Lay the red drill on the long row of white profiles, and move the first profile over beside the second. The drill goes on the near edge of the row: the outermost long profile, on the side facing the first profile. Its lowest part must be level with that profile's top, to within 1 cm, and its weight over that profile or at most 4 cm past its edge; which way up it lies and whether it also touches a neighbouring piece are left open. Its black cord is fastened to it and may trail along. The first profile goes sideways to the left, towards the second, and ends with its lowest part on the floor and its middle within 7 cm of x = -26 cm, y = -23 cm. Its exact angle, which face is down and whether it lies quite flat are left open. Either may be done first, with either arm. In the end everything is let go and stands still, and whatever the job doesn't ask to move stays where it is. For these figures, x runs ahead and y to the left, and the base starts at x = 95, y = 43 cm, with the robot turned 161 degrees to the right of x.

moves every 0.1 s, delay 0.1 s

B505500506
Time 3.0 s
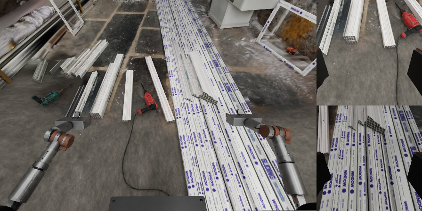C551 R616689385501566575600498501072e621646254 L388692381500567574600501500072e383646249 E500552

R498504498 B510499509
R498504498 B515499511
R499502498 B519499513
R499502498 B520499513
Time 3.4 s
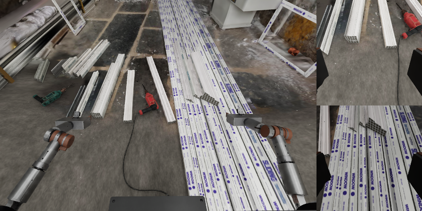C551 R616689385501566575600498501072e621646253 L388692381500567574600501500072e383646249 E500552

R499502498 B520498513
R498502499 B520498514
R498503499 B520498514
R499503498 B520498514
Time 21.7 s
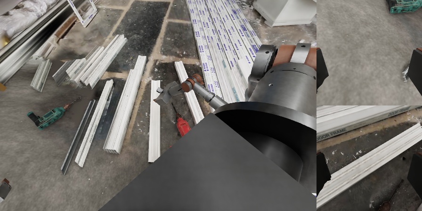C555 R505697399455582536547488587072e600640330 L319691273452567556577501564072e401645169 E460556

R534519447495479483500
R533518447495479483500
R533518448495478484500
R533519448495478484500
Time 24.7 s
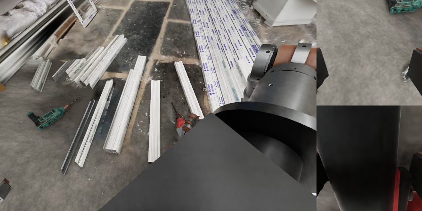C555 R541761345500600501467499595072e599640327 L319691273452567556577501564072e401645169 E460556

R500500500500501500460
R500501499500500500460
R500501501500500500460
R500500501500500500460
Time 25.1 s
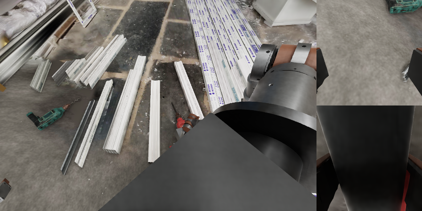C555 R541762344500600500468499595048e599640326 L319691273452567556577501564072e401645169 E460556

R499500500500500500460
hold
hold
hold
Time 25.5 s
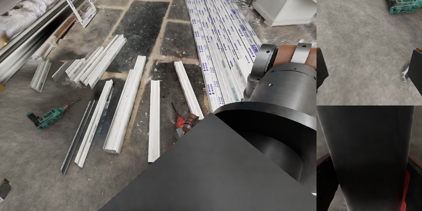C555 R541762344500600500468499595048e599640326 L319691273452567556577501564072e401645169 E460556

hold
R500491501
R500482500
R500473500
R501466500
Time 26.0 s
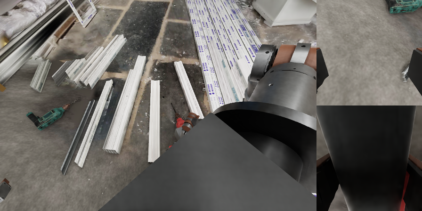C555 R540755343500600499468500595047e603639327 L319691273452567556577501564072e401645169 E460556

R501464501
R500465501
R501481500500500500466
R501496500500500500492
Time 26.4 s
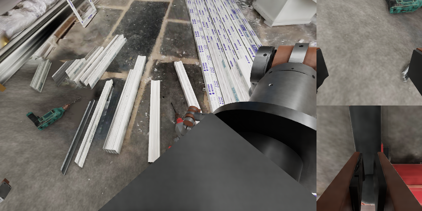C555 R539741345499600501467499594000e609636329 L319691273452567556577501564072e401645169 E460556

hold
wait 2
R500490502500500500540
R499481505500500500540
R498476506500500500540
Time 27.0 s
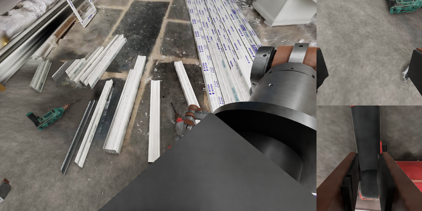C555 R539738345499600500467499595039e610635330 L319691273452567556577501564072e401645169 E460556

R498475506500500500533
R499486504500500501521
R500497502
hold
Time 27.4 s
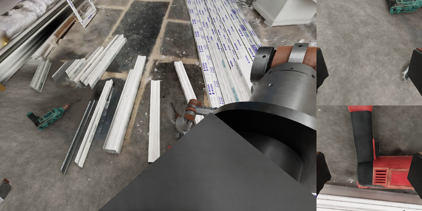C555 R539731347498600500468499595072e612634332 L319691273452567556577501564072e401645169 E460556

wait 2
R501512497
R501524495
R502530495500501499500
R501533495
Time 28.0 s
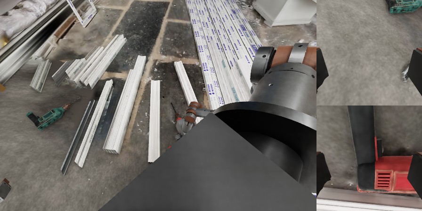C555 R541740346499600501469499595072e610635330 L319691273452567556577501564072e401645169 E460556

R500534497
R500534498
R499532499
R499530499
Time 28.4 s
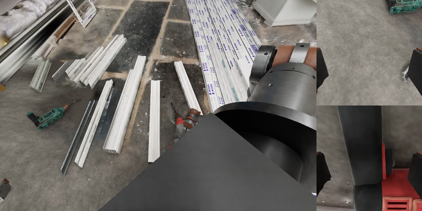C555 R541754346499600501469499595072e604638328 L319691273452567556577501564072e401645169 E460556

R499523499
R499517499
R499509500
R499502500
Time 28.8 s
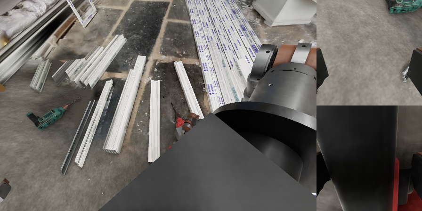C555 R541762346500600501469499595072e599640327 L319691273452567556577501564072e401645169 E460556

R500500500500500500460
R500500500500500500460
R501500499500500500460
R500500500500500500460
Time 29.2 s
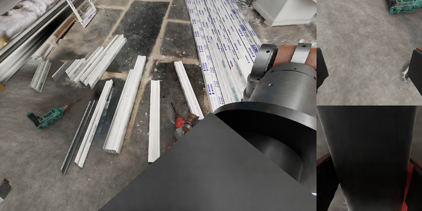C555 R541762344500600500468500595048e599640326 L319691273452567556577501564072e401645169 E460556

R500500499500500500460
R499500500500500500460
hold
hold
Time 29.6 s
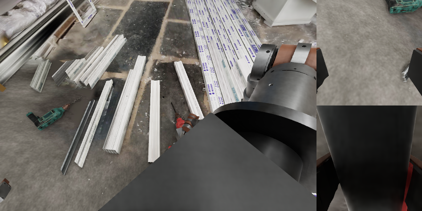C555 R541762344500600500469500595048e599640326 L319691273452567556577501564072e401645169 E460556

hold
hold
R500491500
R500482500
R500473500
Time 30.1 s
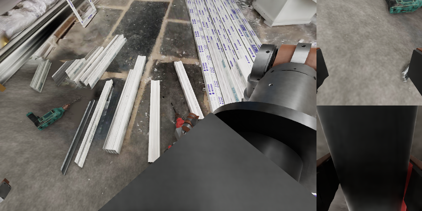C555 R540758343500600499469501595047e601639326 L319691273452567556577501564072e401645169 E460556

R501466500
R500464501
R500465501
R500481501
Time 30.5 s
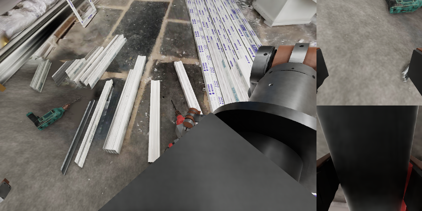C555 R540743343500600499468501595047e607637328 L319691273452567556577501564072e401645169 E460556

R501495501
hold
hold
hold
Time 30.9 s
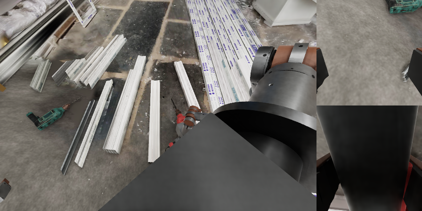C555 R541742343500600499468501595047e611635327 L319691273452567556577501564072e401645169 E460556

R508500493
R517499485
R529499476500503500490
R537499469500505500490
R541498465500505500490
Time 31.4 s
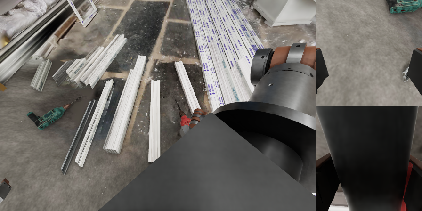C555 R550741336498600500473499596047e618632322 L319691273452567556577501564072e401645169 E460556

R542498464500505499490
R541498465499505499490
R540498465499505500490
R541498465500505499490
